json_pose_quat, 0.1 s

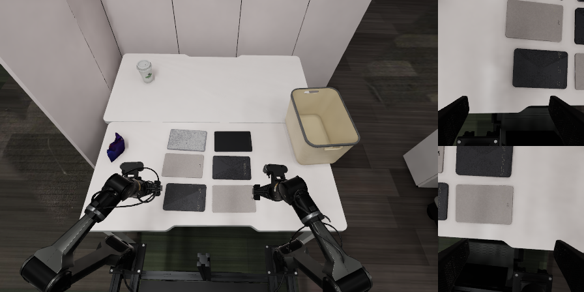R 193 -238 242, 30 8 -95, 2 -100 -8, 99. L 202 227 237, 36 -5 -93, 2 -100 6, 95. Camera -152 -34 1096, 54 -1 -84, 1 -100 2
{"right": {"position": [0.193, -0.238, 0.242], "rotation": [0.042, -0.987, -0.004, -0.154], "gripper": 0.099}, "left": {"position": [0.202, 0.227, 0.237], "rotation": [0.027, 0.982, 0.014, 0.185], "gripper": 0.095}}

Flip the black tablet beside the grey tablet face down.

{"right": {"position": [0.187, -0.238, 0.242], "rotation": [0.044, -0.986, 0.000, -0.163], "gripper": 0.100}, "left": {"position": [0.194, 0.233, 0.238], "rotation": [0.034, 0.984, -0.005, 0.176], "gripper": 0.096}}
